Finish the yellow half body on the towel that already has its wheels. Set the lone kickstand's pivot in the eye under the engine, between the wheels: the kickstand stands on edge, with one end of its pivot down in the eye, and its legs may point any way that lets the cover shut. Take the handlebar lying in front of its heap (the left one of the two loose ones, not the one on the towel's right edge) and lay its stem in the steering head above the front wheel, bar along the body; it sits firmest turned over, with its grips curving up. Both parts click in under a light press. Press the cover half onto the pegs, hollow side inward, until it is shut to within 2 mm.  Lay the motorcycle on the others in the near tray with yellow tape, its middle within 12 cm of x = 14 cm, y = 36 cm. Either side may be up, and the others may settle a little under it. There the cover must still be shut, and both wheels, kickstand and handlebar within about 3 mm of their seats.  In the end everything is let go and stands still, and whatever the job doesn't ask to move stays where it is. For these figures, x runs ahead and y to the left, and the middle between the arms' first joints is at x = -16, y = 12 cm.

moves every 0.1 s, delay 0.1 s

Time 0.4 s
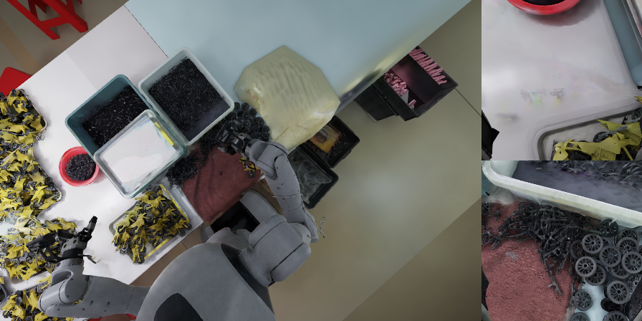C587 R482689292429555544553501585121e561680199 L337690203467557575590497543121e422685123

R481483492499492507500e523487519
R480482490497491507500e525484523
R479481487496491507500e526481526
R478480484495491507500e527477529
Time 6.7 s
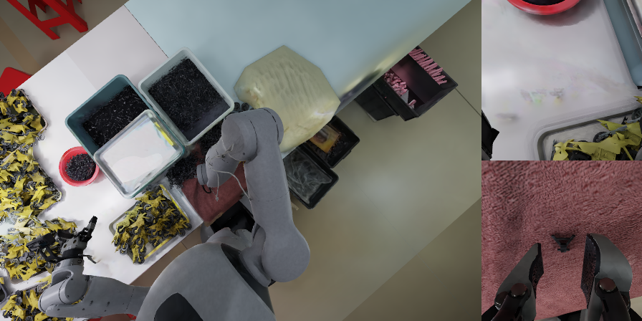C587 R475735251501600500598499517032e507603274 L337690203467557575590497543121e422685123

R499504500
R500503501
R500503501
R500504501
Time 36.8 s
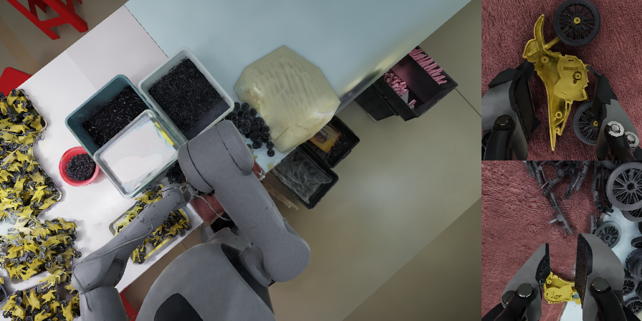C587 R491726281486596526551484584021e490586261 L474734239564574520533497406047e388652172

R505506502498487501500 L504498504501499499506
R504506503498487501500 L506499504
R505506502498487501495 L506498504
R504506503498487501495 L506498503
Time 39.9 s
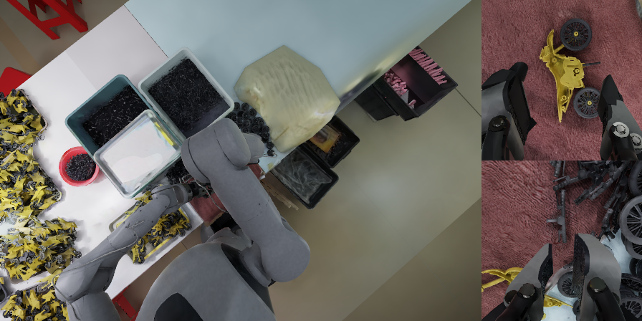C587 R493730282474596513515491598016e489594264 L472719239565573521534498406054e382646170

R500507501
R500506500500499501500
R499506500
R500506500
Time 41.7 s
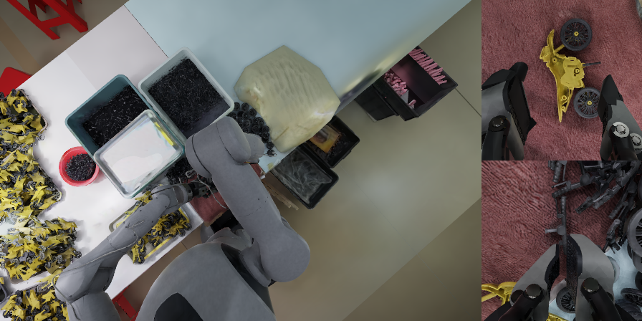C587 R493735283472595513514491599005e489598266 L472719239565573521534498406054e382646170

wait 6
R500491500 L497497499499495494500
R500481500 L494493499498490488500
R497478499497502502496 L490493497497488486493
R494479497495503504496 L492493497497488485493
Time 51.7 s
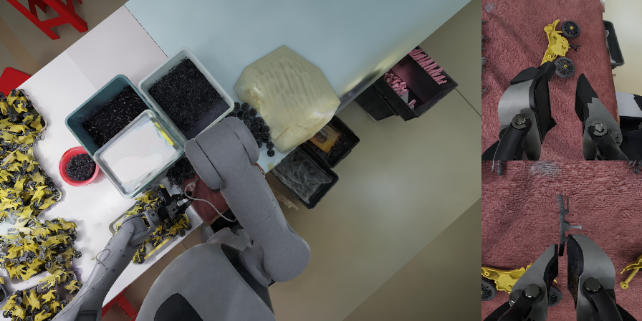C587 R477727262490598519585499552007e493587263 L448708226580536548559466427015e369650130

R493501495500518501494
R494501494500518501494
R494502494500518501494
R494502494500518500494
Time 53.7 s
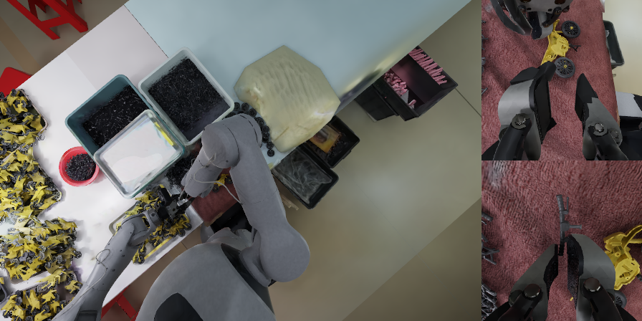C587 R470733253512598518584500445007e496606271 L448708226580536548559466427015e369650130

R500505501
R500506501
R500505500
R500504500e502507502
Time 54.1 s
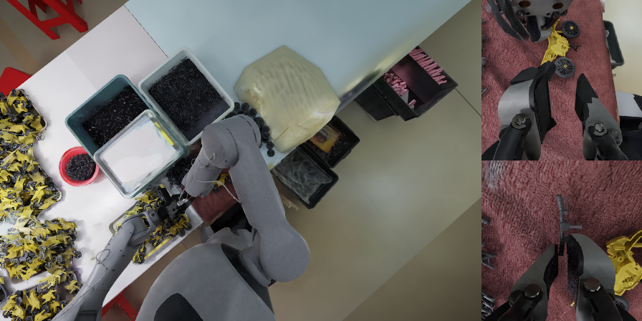C587 R469735254512598518584500445007e496607271 L448708226580536548559466427015e369650130

R500505501e503507502
R500503500
hold
hold
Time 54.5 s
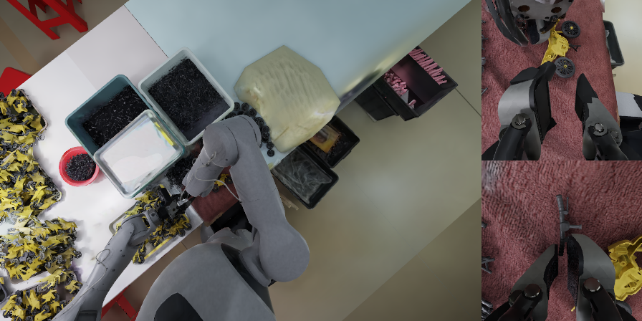C587 R469736254512598518584500445007e496609272 L448708226580536548559466427015e369650130

hold
R500501500
R500502500
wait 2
R501501501500500500514
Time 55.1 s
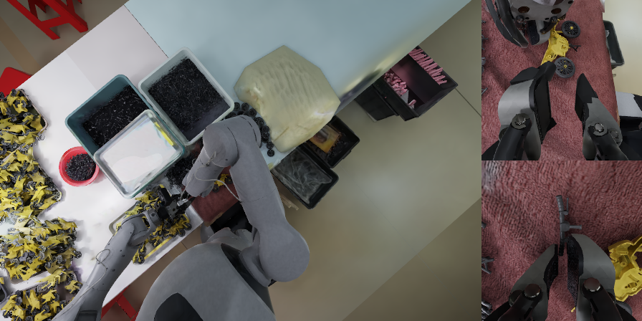C587 R469736253512598518584500445007e496609272 L448708226580536548559466427015e369650130

R501501501500500500507
R500500500
hold
hold
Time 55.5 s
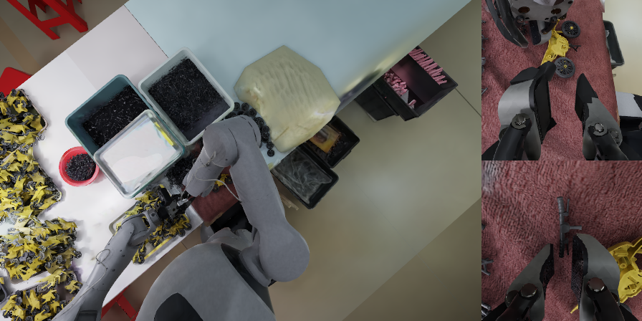C587 R469736254512598518584500445013e496609272 L448708226580536548559466427015e369650130

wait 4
R500496500
R500493500
R502488501
R504485502
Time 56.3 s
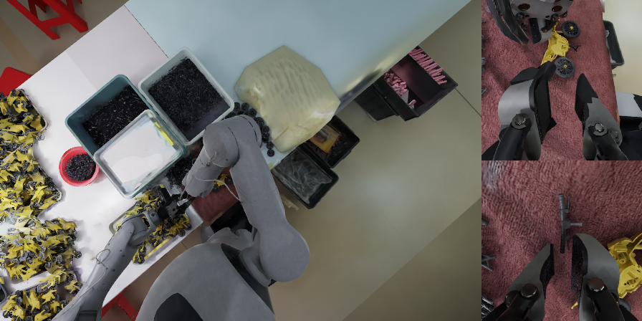C587 R469735254512598518584500445013e497608272 L448708226580536548559466427015e369650130

R507480503
R510476504
R521480509499502501505
R530486513498504502505e546488509
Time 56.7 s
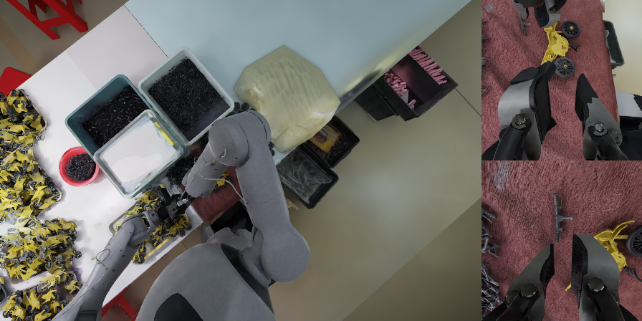C587 R473726255511598518584501445015e504601273 L448708226580536548559466427015e369650130

R525492510498504502500e539495507
R525495510498505502509 L506504508497498505500
R530496512497505502509 L512508515494497510500
R532496513497506502505 L518503515495499509500
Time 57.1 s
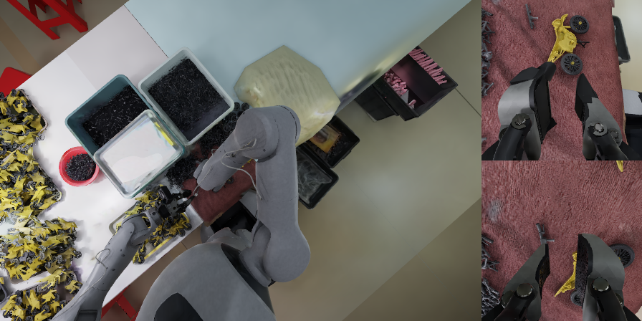C587 R483724259509598515581501441023e518598275 L448710228576543549564467430015e370651132

R531496513497506502509 L518504516495499510500
R533496513496506503508 L517507517494499511500
R531497512497506503505 L518504516495500509500
R531497512497507502509 L516506516494499510500
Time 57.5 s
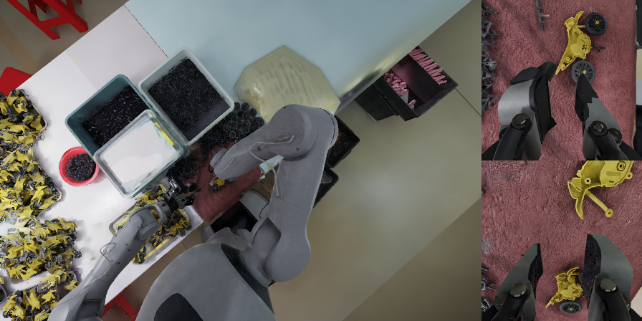C587 R497722266507599509576501434034e537594273 L455713236566559546571472435015e372652143

R532496512496506502508 L516508517494498511500
R530496513497506503505 L517505516495499509500e516508528
R529496515498506503509 L516506516494499510500e519507530
R531496515497506503508 L516507519494497511500
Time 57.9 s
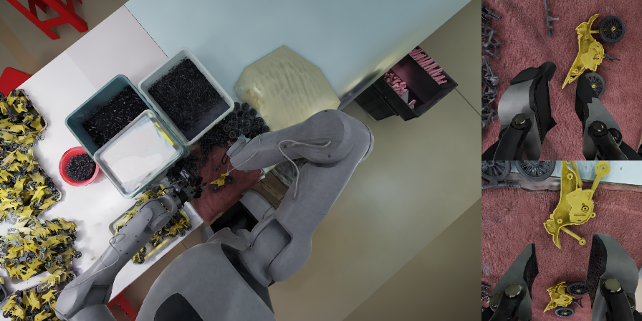C587 R508721270504600504571500430043e549592268 L459716241555572542576477439015e377653154

R530497514498506502505 L517505518495498510500
R517498509499504501500 L518508520494499512500
R505499503 L520511523492498515500
L523510526492497516500
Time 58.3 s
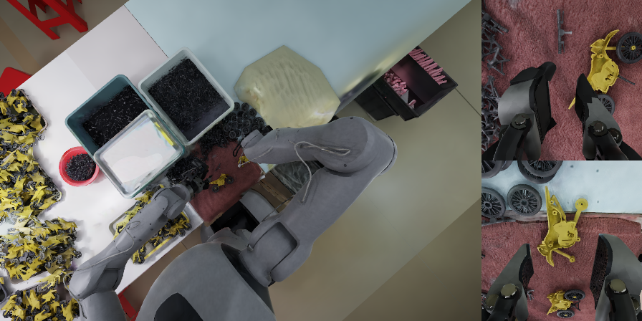C587 R517720274502600501567500426049e556589264 L466721250537586535583486446015e389653171

L521509524493498515500
L514505515495499509500
L510506512496499507500
L508510511496498508500
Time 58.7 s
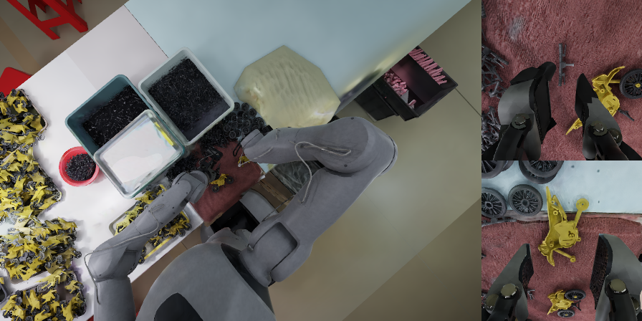C587 R517720274502600501567499426049e556589264 L471724257523593528586494449015e402650184

L511508510497499508500e533500513
L508506507497499506500e525501508
L506507503
L503507501
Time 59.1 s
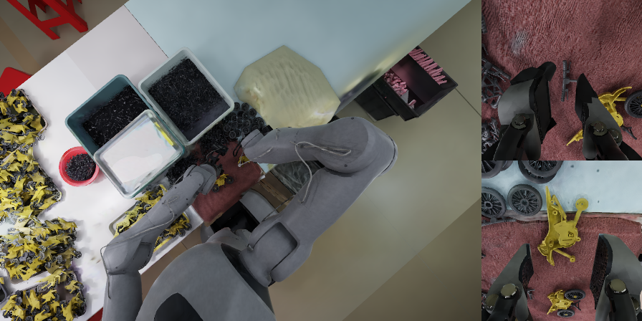C587 R517720274502600501567499426049e556589264 L473727261514596524587500451015e413650188

L502508499
L503507499
L503506499
L502506500
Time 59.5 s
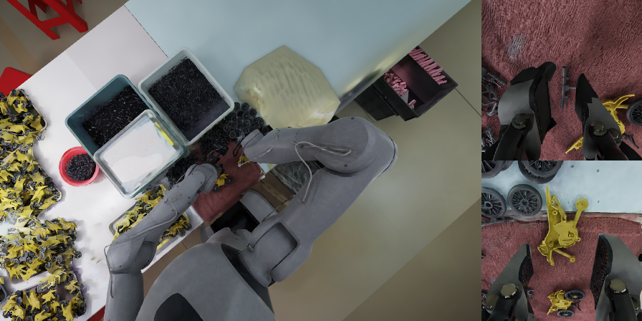C587 R517720274502600501567499426049e556589264 L474730261514596524587500451015e414651188

L502506500
L502504499
L502502499
L502500499
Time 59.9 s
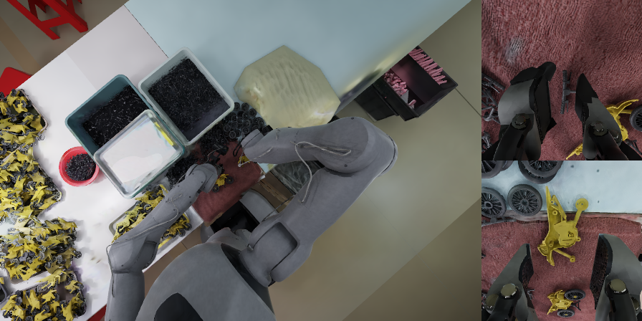C587 R517720274502600501567499426049e556589264 L474732261514596524587500451015e415651188

L502500499
L502500499
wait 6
L500503499503500504500
L500506499506501509500
L503507497506502510500
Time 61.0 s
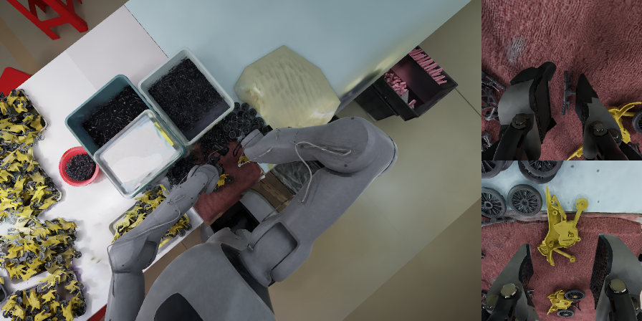C587 R517720274502600501567499426049e556589264 L473732261509596527587505451015e416651188

L503507497505501510500
L501505498503501507500
L501504499
L498504500e502507496
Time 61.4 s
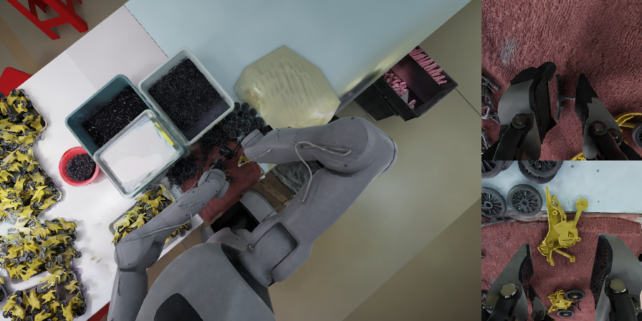C587 R517720274502600501567499426049e556589264 L475735260499594533585518450015e419652189

L499504500e501508495
L500504499
L497503500
L498503501
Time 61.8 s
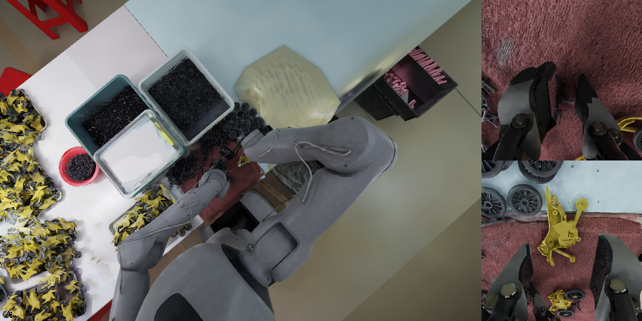C587 R517720274502600501567499426049e556589264 L475736260499594533585519450015e420653188

L498502501
L498501500
hold
hold
L498501500
L498501500
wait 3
L499501500500500500485
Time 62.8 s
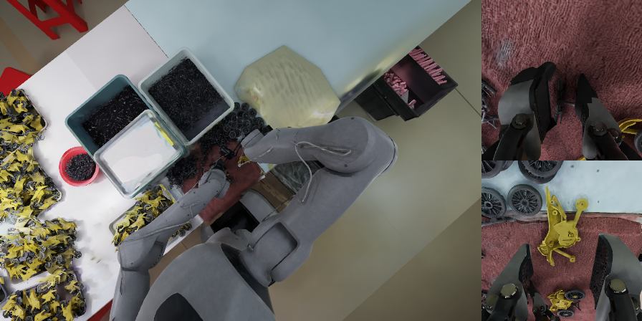C587 R517720274502600501567499426049e556589264 L475736260499594533585519450015e420654188

L499501500500500500485
L500500500500500499494
L501500500499500500494
L501500499499500500494
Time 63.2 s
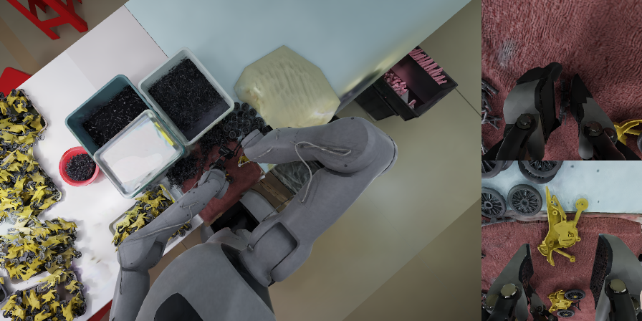C587 R517720274502600501567499426049e556589264 L474737260499594533585518450007e420654188

L500500500
hold
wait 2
L500494500
L500488500
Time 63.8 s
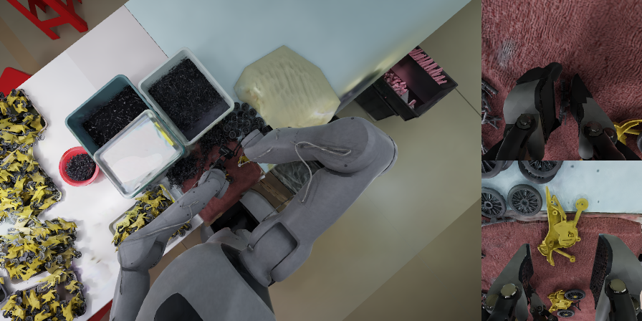C587 R517720274502600501567499426049e556589264 L474736260499595532585518450007e420653188

L501483501
L501482501
L502486496
L503490492
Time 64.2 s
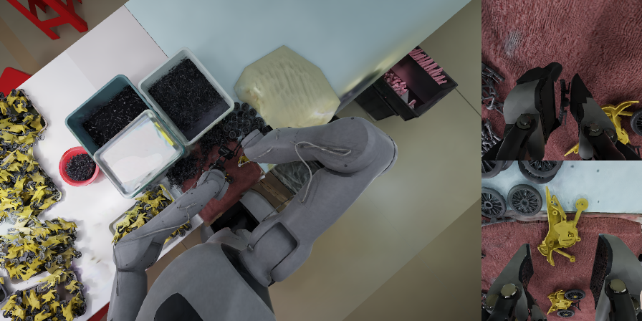C587 R517720274502600501567499426049e556589264 L474731259499595532585518450007e418652189

L503493492500500499494
L502496494
L501497495
L502497494
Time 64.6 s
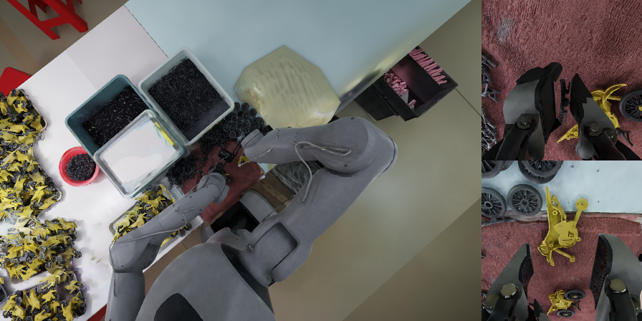C587 R517720274502600501567499426049e556589264 L475729255500595531585516450007e415652188

L502498494500500500494
L502499495
L502499496
L501499497
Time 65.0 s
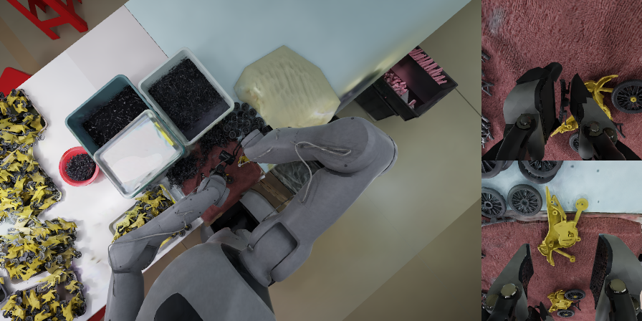C587 R517720274502600501567499426049e556589264 L476729253500595531585516450007e414652188

hold
hold
hold
hold
hold
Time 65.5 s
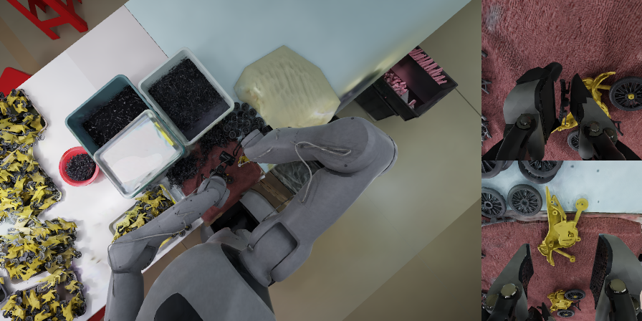C587 R517720274502600501567499426049e556589264 L476729252500595531585516450007e414652187

hold
L501503501498499501494
L501506501496498503494
L504506500496498503494
L504504499497499502494
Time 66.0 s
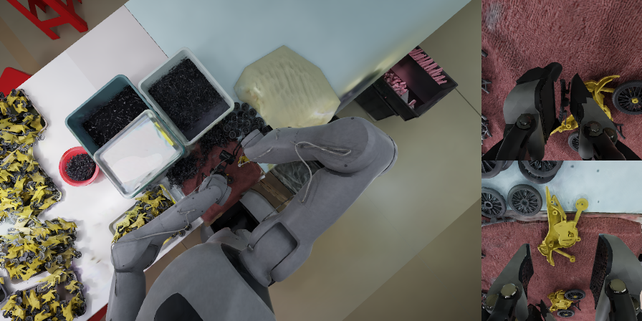C587 R517720274502600501567499426049e556589264 L476730253497596528586517452007e417652188

L502503499
L502504500
L502503500
L502501500
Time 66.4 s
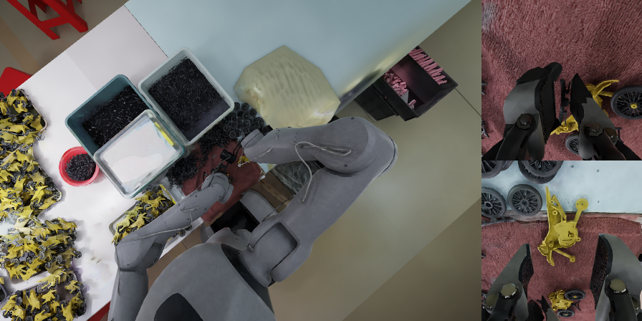C587 R517720274502600501567499426049e556589264 L476732252495596526586517452007e419652189

L502500500
L502500500
L502500500
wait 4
L500500500503500498494
L500501500505499496494
L497503499503499498494
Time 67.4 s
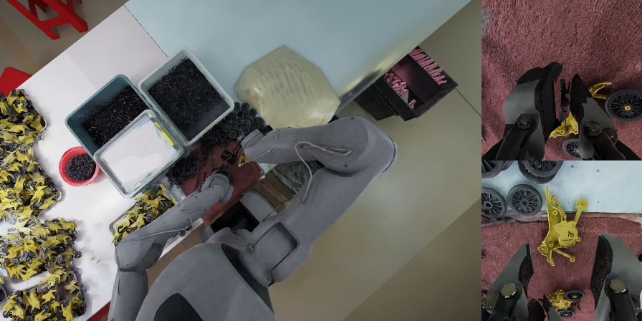C587 R517720274502600501567499426049e556589264 L477732253497596529586517452007e419653188

L497503500
L499504501495500497494
L499506501490500494494
L499504502489499493494
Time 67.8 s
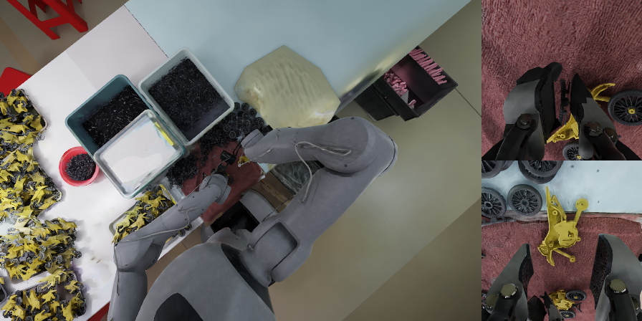C587 R517720274502600501567499426049e556589264 L477734252502597525586511451007e418654187

L499504502488499493494
L500504502489499493494
L500503502490499494494
L500503500495499497494
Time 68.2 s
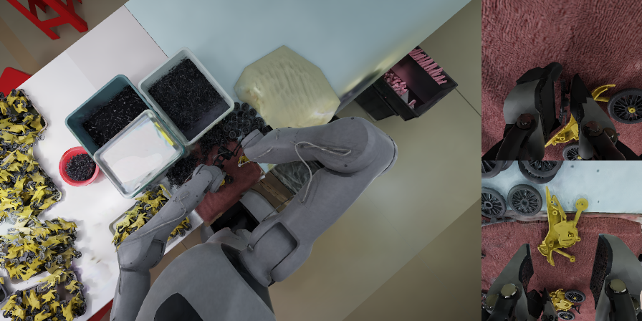C587 R517720274502600501567499426049e556589264 L477736252513599507586492450007e421653188

L499502501
L500502500
L499502500
L499502500
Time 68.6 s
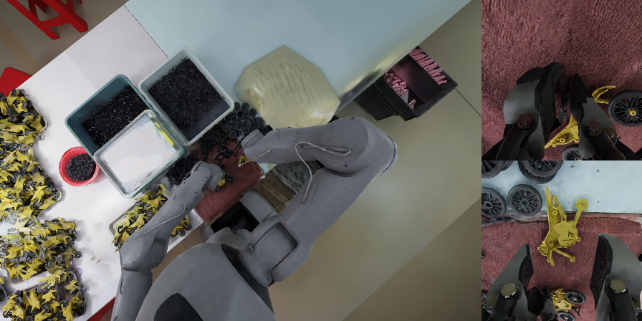C587 R517720274502600501567499426049e556589264 L478736252514599506587491451007e423653189

L499502500
L499502500
L498502500
L498501500
L498501500
L499501500
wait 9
L499501500500500500514
L499500500500500500505
hold
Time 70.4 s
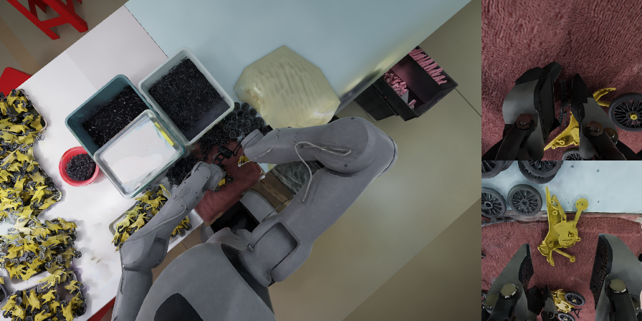C587 R517720274502600501567499426049e556589264 L478737252514599506587491451013e423653189

L497501500
L498501500
L498501500
L498500500
L498500499
L498501499
hold
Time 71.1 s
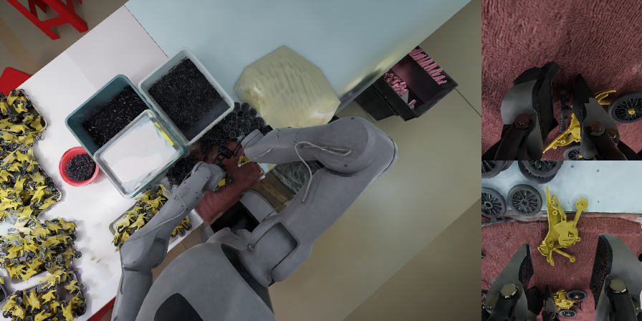C587 R517720274502600501567499426050e556589264 L478737252514599507587491451011e423653189

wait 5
L499500500499500500506
L498500500499500500506
hold
L497501500
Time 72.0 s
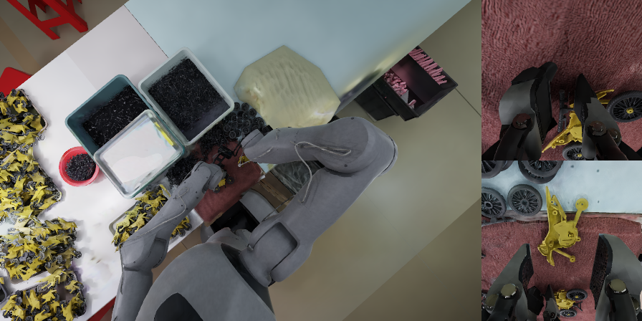C587 R517720274502600501567499426050e556589264 L478737252514599506586490451014e423653189

L497501501
L497501501
L497499500504499505500
L497496500509499509500
L499494499510501510500
L502492499510501510500
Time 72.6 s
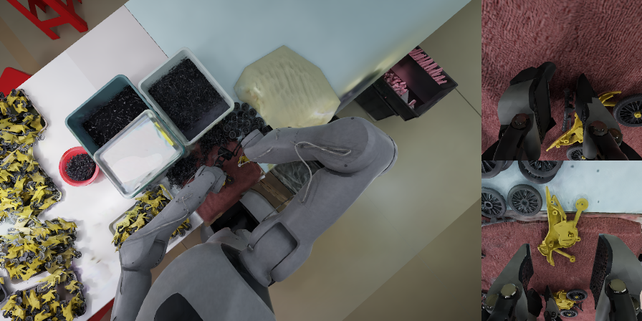C587 R517720274502600501567499426050e556589264 L476736252503599515588505452016e421653188

L504491499509501508500
L506490499507502505500
L506488500503502502500
L505487501
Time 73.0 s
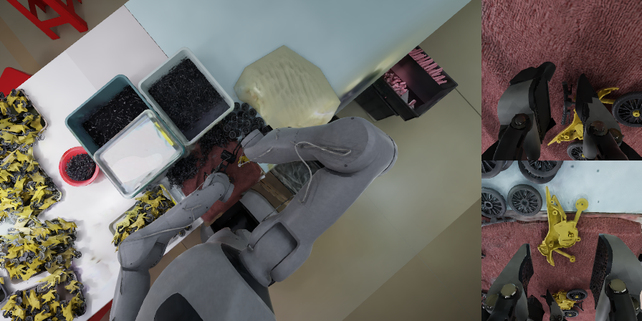C587 R517720274502600501567499426050e556590264 L476734252494597524587517453016e421653189

R495508496500503499500 L506486502
R490517491500505498500 L507486501
R488522487499505498500 L503484498
R488523486499506498500 L497481495
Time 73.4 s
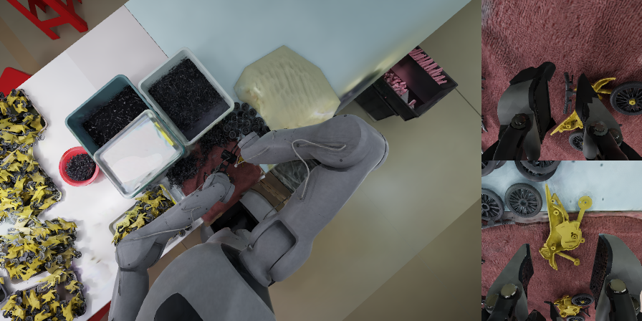C587 R514724272504600501563499423050e555594267 L477730251494597524586517452016e419651190

R491520489499505499500 L490479494
R494517490499503499500 L488479495e478483503
R498510495 L493485497e485483505
R500506497 L492487499
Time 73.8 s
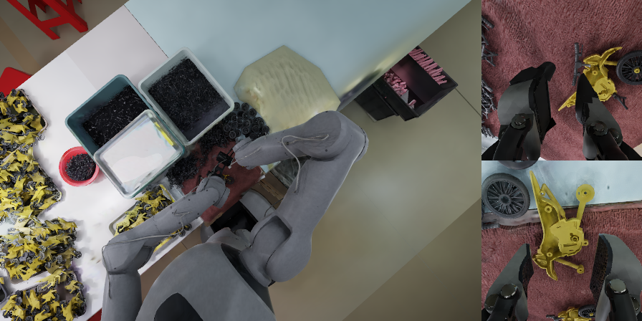C587 R511732268505600500558497419050e552602271 L472723249494597524587517453016e412647190

R500504500 L493487497
R500503500 L493487497
R500503501 L496489498
R500502501 L498491499e493485504
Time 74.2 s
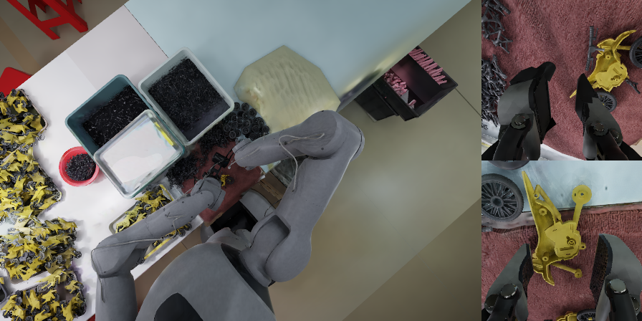C587 R511733268506600500558497419050e551603272 L469720247494597524586517452016e408643190

R499502501 L499491499e495483505
L497492501
R499502500 L500496500
R499503500 L502497500
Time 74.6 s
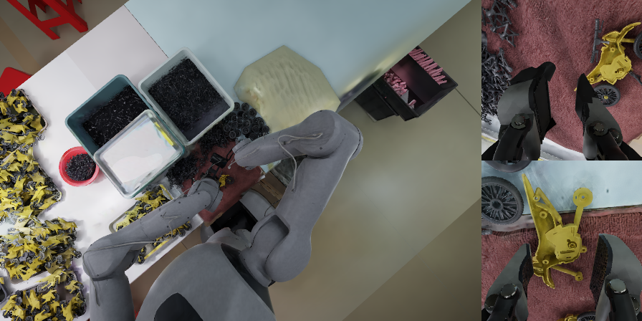C587 R511734268506600500558497419050e551604272 L467718247494597524586517452016e406639191

R500503500 L503497500e501490504
R500503501 L503498500e501489505
R499503501 L502497501
R499503501 L504497500
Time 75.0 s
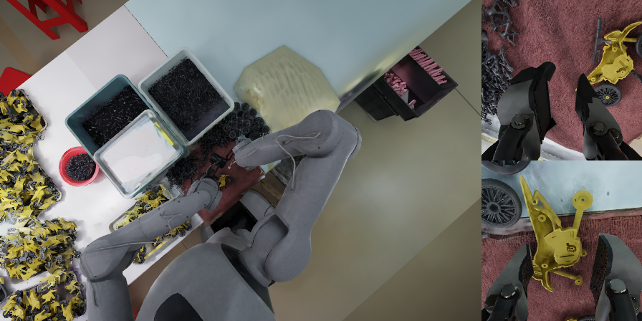C587 R511735268506600500558497419050e550605272 L467718247494597524586517453016e405637192

R499502500 L504498499
L503499499
hold
hold
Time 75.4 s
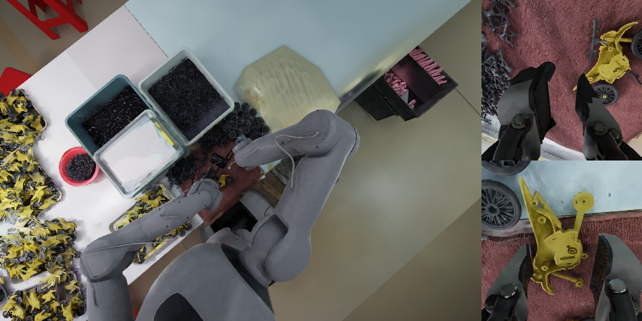C587 R511735268506600500558497419050e550605272 L468717247495597524586516452016e406637192

hold
hold
hold
R500500500500500500460
R500500500500500500460
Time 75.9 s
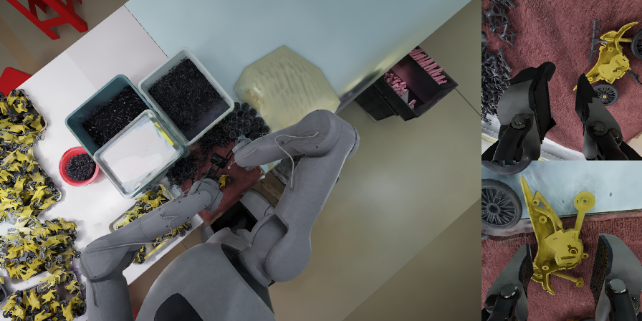C587 R511735268506600500558497419044e550605272 L468717247495597524586517452016e406637192

R500500500500500500463
R500500500500500500463
R500500500500500500463
hold
